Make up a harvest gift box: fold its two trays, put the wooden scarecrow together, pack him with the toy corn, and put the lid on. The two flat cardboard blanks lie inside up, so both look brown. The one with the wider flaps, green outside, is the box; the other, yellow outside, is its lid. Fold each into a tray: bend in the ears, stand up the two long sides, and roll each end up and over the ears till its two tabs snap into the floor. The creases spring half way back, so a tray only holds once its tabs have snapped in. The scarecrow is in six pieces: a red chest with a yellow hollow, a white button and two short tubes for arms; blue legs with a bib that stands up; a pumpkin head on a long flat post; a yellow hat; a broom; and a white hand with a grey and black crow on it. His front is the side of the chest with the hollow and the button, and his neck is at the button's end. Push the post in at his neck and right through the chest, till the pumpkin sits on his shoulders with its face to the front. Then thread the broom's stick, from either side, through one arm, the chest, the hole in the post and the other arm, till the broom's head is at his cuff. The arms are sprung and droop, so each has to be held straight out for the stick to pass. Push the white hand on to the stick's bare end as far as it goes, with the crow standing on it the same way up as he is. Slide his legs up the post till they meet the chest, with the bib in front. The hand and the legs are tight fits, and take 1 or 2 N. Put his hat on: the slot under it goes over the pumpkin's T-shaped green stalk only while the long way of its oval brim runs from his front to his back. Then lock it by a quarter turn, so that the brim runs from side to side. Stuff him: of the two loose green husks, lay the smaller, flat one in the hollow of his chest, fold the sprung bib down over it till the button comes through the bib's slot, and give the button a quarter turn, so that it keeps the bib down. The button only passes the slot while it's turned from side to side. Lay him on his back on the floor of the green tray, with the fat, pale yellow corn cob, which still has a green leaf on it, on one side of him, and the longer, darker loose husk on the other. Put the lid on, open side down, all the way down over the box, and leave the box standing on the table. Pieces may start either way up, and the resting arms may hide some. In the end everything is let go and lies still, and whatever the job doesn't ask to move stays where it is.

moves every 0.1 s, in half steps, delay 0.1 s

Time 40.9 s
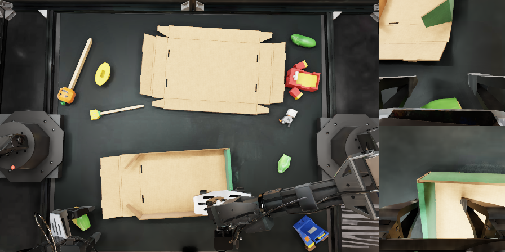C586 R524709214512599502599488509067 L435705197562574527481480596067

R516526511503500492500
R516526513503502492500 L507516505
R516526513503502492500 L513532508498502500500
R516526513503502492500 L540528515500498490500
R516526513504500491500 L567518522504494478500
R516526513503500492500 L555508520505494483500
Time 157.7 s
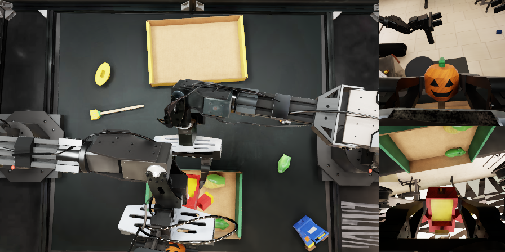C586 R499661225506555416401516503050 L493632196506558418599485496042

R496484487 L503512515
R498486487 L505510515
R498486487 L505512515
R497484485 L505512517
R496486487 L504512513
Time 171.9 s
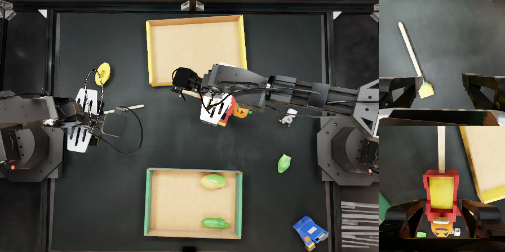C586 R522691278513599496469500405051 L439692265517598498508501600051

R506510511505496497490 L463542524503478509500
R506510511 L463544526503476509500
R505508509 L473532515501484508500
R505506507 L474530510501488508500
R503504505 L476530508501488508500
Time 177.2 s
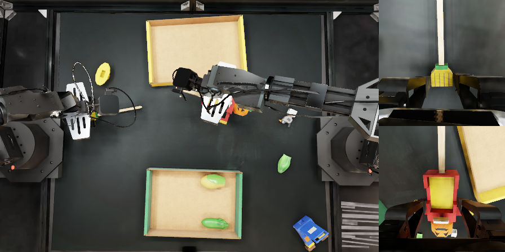C586 R522692279515599498471502404051 L428708271506600502479499598028

L557488464502464500490
L558492462502464500490
L555494465502464500490
L555494467502464498490
L554494469504464499490
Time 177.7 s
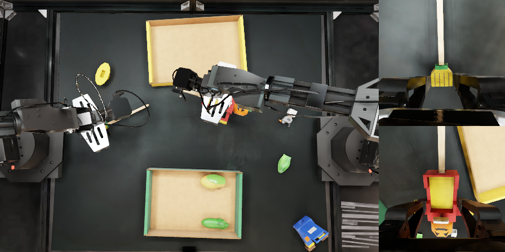C586 R522692279515599498471502404051 L437708262503600504452498588028

L555494467505462497490
L552494469505462497490
L552492469503464494490
L550492468503464494490
L550492470503464494490
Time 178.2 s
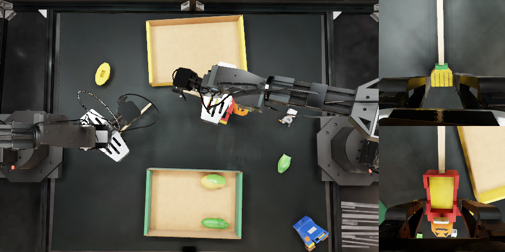C586 R522692279515599498471502404051 L446708254502600507427497569028

L536506482503476494490
L521518494503490496490
L516520501
L512518502
L510508502501500496523
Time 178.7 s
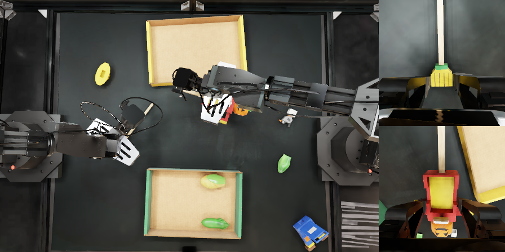C586 R522692279515599498471502404051 L450712251503600508421498561028

L506504501500500498523
L502500502502500498515
hold
hold
hold
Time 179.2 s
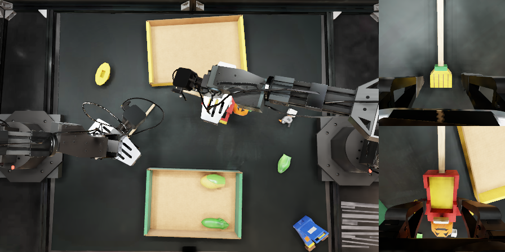C586 R522692279515599498471502404051 L450712252504600508421498561049

L504498501
L502498500
hold
L500468500
L502438500
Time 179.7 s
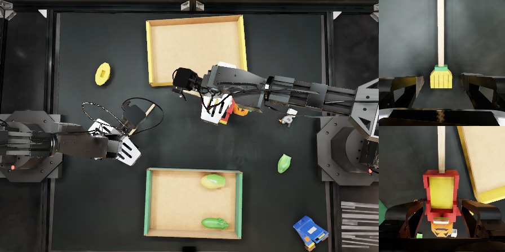C586 R522692279515599498471502404051 L450711252503600509421497561049

L506446499500538502500
L511470498501578504500
L513488498503598505500
L513490498504604503500
L513492498502564500500
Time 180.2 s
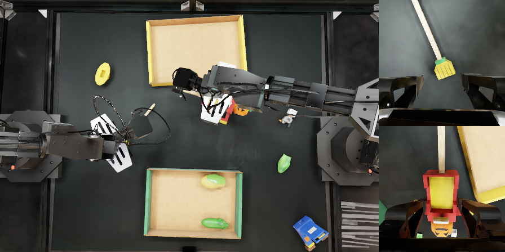C586 R522692279515599498471502404051 L449706252503600509466493594049

L513494498500526498500
L514492500499506496500
L514492500
L512492500
L512492500
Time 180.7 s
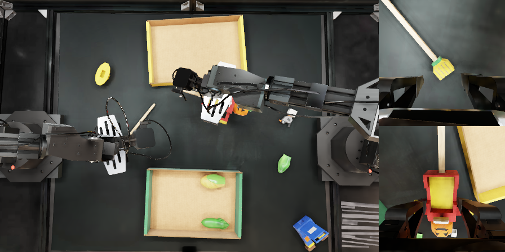C586 R522692279515599498471502404051 L449705252504600509477492597049

L510494500
L508496499
L504498501
hold
hold
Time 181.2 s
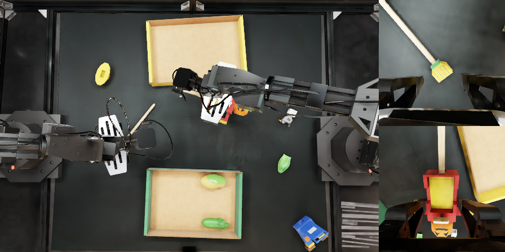C586 R522692279515599498471502404051 L451705251505600508478493597049

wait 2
L500500502501538504500
L500500502505578507500
L500500500505598507500
L498502498505602507500
L497502495505604507500
L497502495505604507500
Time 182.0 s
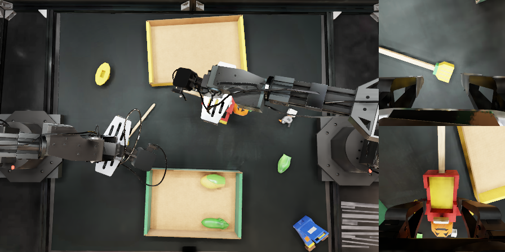C586 R522692279515599498471502404051 L452704252507599507549490587049

L495502495507578505500
L491502496509554504500
L491502496512544502500
L488504498512542502500
L488504498512542502500
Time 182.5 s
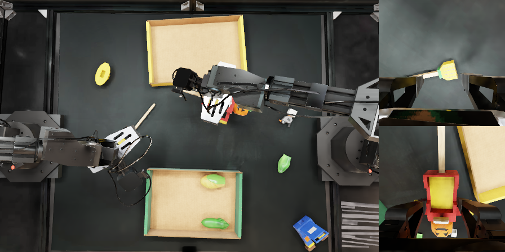C586 R522692279515599498471502404051 L453703252510599511584485553049

L486506498514540502500
L487506496513540504500
L489506496513542504500
L486506498513542504500
L486506500513540504500
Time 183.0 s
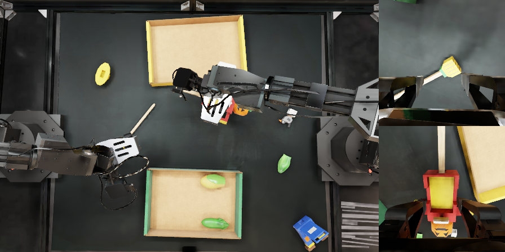C586 R522692279515599498471502404051 L454702252515597517596482523049

L486506500513540504500
L488506498513540506500
L486510498513542506500
L486510500515540509500
L486512500515540509500
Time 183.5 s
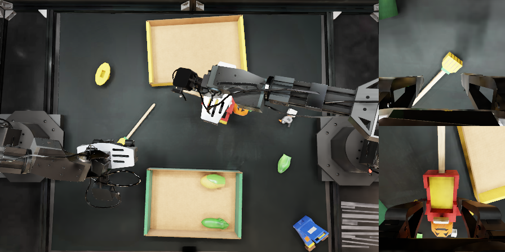C586 R522692279515599498471502404051 L454702252519596521598482490049

L486512500515540509500
L486512498515540509500
L486512500517540509500
L486512500517540509500
L486514501517540509500
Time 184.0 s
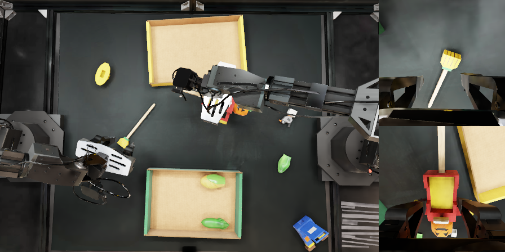C586 R522692279515599498471502404051 L454702251523594526591489459049

L486514501516540511500
L484514501516540511500
L484512501511526508500
L484512501507512507500
L486510501503504507500
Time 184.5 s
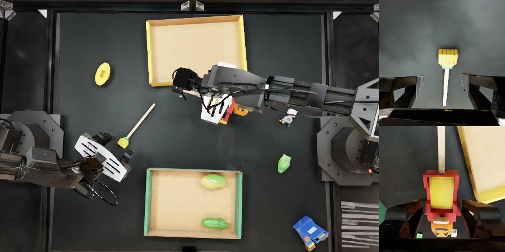C586 R522692279515599498471502404051 L454703251527592528580496440049

L486510501503502507500
L486512500
L486512500
L486510501
L489508502
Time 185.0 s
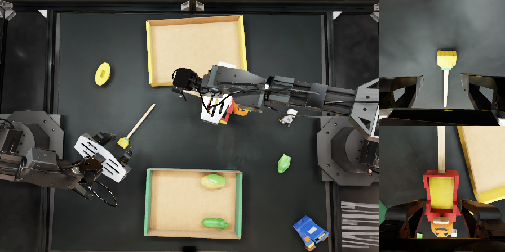C586 R522692279515599498471502404051 L453703251525592529579497438049

L494506501
L496504501
hold
hold
hold
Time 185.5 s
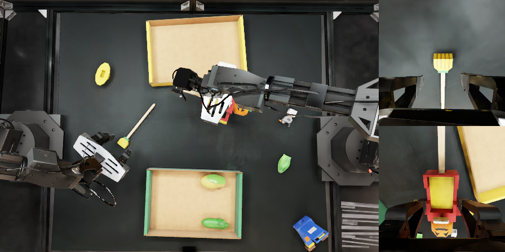C586 R522692279515599498471502404051 L452704251524593529579499438049

hold
L498510498
L499520496
L501522496
L498520498
L498518500
L498518498
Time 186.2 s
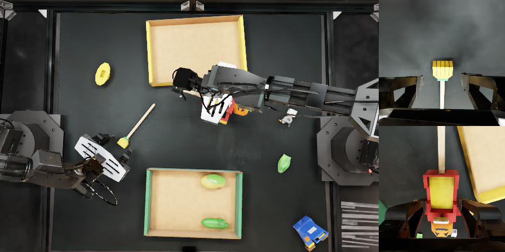C586 R522692279515599498471502404051 L451708251524593529579499439049

L498518498500502498500
L500516498
L500510500
L500504500
hold
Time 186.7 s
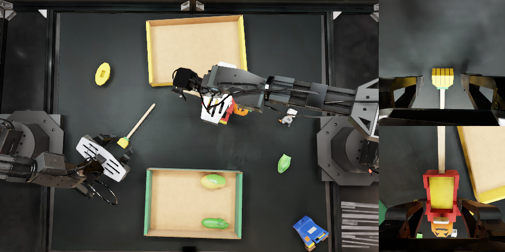C586 R522692279515599498471502404051 L451711251525593529579498439049

hold
L500502500500502500469
L500502500500500500469
L500500500500500500482
L500500498500500500491
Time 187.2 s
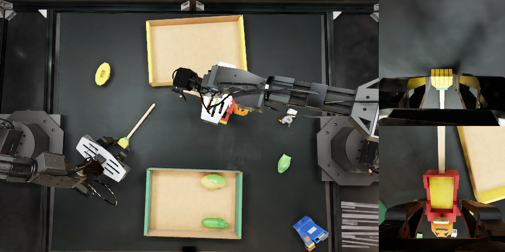C586 R522692279515599498471502404051 L451711251525592529579498438028

L502500500500500500491
L502500500500500500491
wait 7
L500470500
L500440500
L533410484496496489490
L565398467494494479490
L578420459495492483490
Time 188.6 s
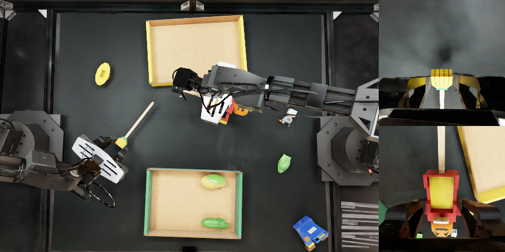C586 R522692279515599498471502404051 L454700249527592529580495440028

L581446456499492492490
L581466458502490498490
L556478471500494500490
L556484471500492500490
L567488467502488502490
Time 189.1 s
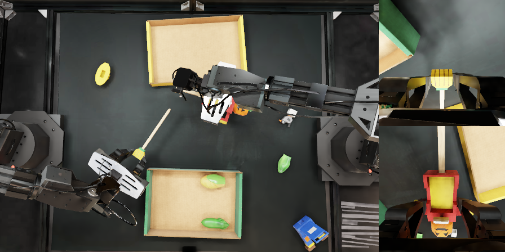C586 R522692279515599498471502404051 L468694242526591531583495444028

L580490459501486504490
L561488468500490502490
L561488468500490500490
L570486462498488498490
L579486455498486498490
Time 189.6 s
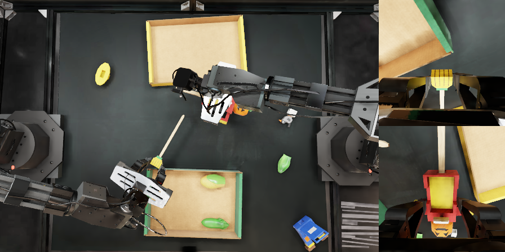C586 R522692279515599498471502404051 L481695235519592535588501452028

L559486468498490498490
L561484468496490497490
L570484462496488497490
L581482458497486495490
L559482468497490495490
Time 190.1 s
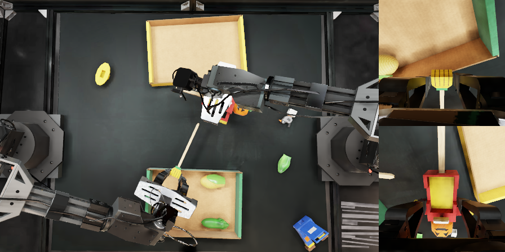C586 R522692279515599498471502404051 L494696228513592537592503460028

L554480469495490493490
L556480469493490493490
L556478469493490493490
L550476472493492493490
L543476477495492493490
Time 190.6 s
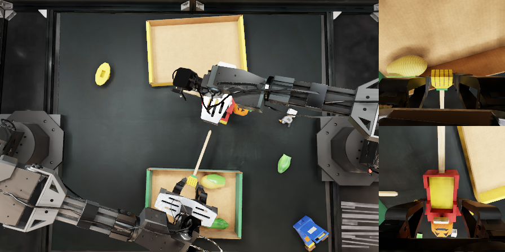C586 R522692279515599498471502404051 L504697223511593536594502466028

L538474482495494491490
L529474487495496493490
L523472496495498493490
L519474507497498493490
L518472511497500493490
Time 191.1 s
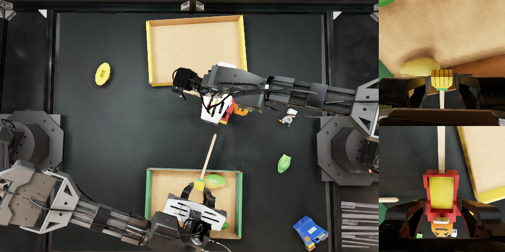C586 R522692279515599498471502404051 L507698221511593536595501469028

L519474518497500493490
L520472522497500493490
L518472515497498493490
L515470509497498493490
L513470504497500493490
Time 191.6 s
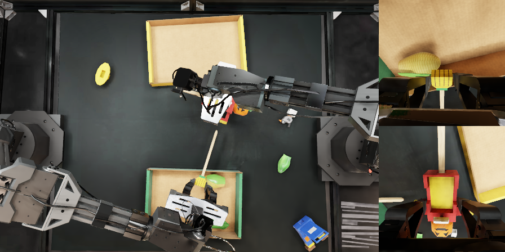C586 R522692279515599498471502404051 L508698223510593536595501469028

L514472502497500491490
L514472502497500493490
L512472502497500493490
L510474502497500493490
L506480501
L504486499
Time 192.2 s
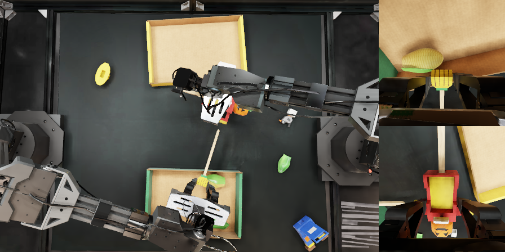C586 R522692279515599498471502404051 L509695224513593535595499469028

L502494500
hold
hold
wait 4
R498498500499504508490 L501502506502502500490
R498494498498508514490 L500502510
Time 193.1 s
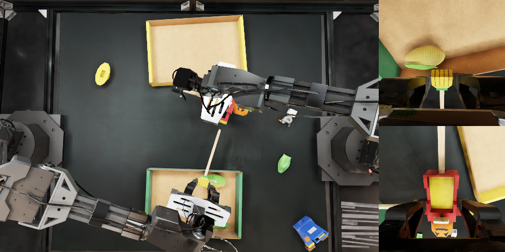C586 R522692279514599498470502404051 L510694224514593534595498469028

R499492496500508512490 L502502513
R499490496501504508490 L500504514
R499492496 L496504509
R501492496 L497504508
R498490498 L495504503
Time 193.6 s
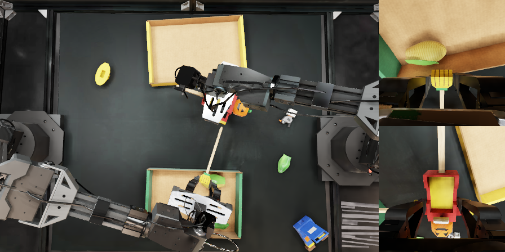C586 R522693279510599497467500405051 L511693226514593535595497469028

R498492498 L495506503
R498494498 L495506503
R498496498 L494506501
L495506503
L496504501
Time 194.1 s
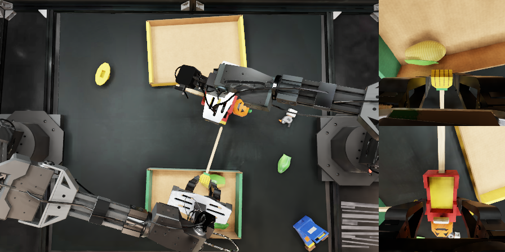C586 R522692279509600497467500406051 L511694226514593535595498468028

hold
L498504500
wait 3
R499500496 L501502506
R497500491 L504500511
R497500491 L504502513
R496500489 L505500517
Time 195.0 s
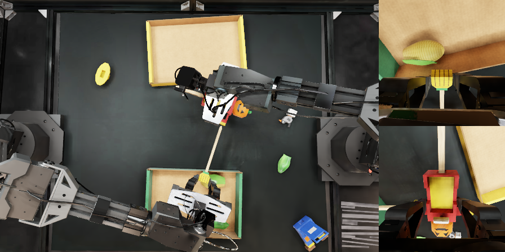C586 R522692278509600497467500406051 L511694227513593535595498468028

R496498489 L505500517
R497500491 L505500515
R497500491 L507498516
R496500489 L505498515
R496500489 L505500515
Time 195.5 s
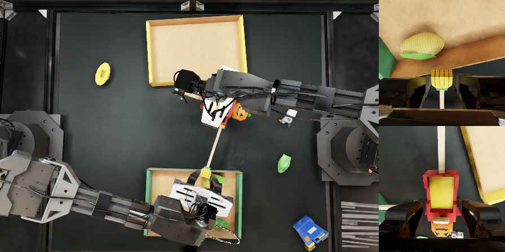C586 R521692276509600497467500406051 L512694230513593535595499468028

R496500489 L505498517
R496500489 L507498518
R495500491 L505498515
R496500489 L505500515
R494500487 L507500516
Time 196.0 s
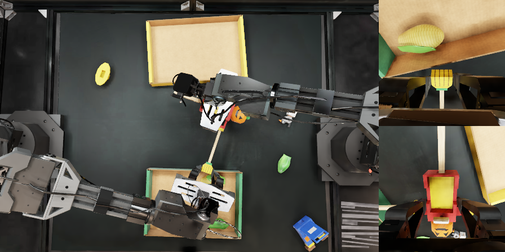C586 R521691274509600497467500406051 L513694233513593535595498468028

R494500487 L507500519
R494500487 L507500519
R496500489 L505500517
R496500489 L507498518
R496500489 L507498518
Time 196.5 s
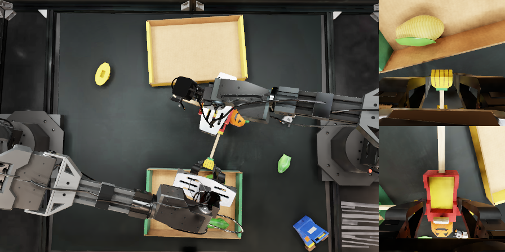C586 R520691272508600497467500406051 L514694236514593535595498468028

R494500489 L507498518
R494500487 L507498518
R493500484 L508498524
R493502484 L508498522
R494500489 L507500519
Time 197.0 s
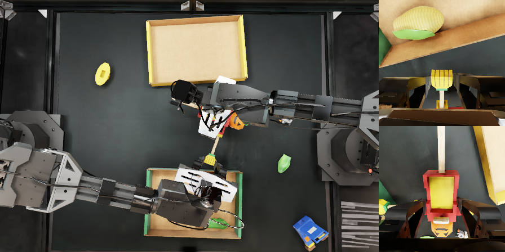C586 R519691270508600497467500406051 L515694239514593535594499467028

R494500489 L509498520
R492500486 L508498522
R492502488 L509498520
R492500486 L510498524
R490500486 L512498524
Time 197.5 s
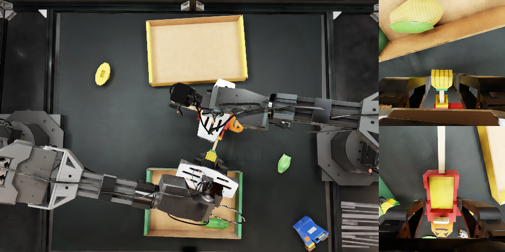C586 R519691268508600497467500406051 L515694241514593535594499466028

R492502488 L510498524
R490502486 L512498524
R491502484 L512500526
R491502484 L512500526
R492504490 L509502520
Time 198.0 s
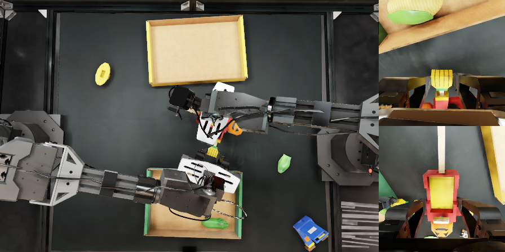C586 R518691266508600497467500406051 L517694245514593535594498466028

R495504493 L508502514
R495504495 L504504511
R494504497 L504504511
R495504495 L504504511
R494506497 L505504509
R496504497 L505504507
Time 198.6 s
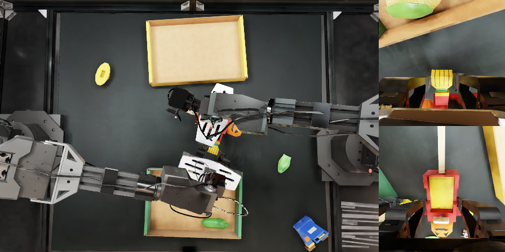C586 R517691265508600497467500406051 L517694246514593535594498467028

R498504498 L503504505
L503502507
L503500505
L503500507
L501500504
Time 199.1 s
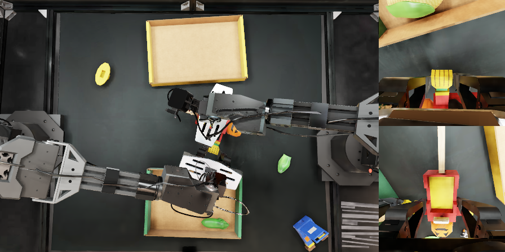C586 R518691265509600497467500406051 L517694246514593535595498468028

L501500504
L499500504
L501500504
L501500504
L501500504
L501500504
L499500504
L501500504
L499500504
L499500504
hold
L499500504
R498512498 L499512504
R500526498 L499524504
R500552498 L500552502
R502574498 L498576502
R502562498 L498562502
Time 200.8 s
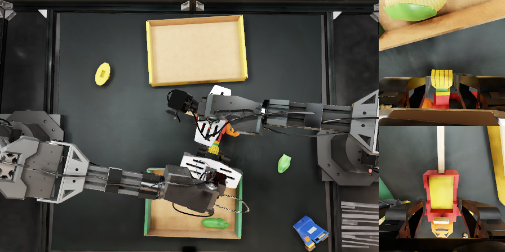C586 R517698265509600497468500405051 L517701246514593534595497470028

R504548499 L498550502
R502542498 L498544502
R502536498 L496540501
R502530498 L496532501
R504516499500502500514 L498518502
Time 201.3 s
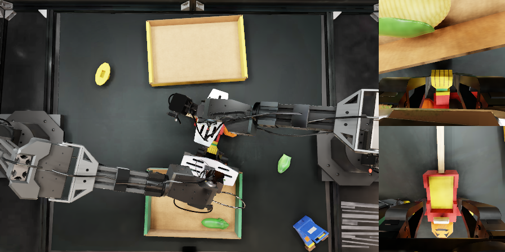C586 R517707265509600497468500405051 L517709246514593534595497470028

R504510499500502500512 L496512501
R506508499500500500508 L496508501
R510508500 L493506493501506504490
R508506499 L493506493502506502490
R510506500 L493506493502506502490
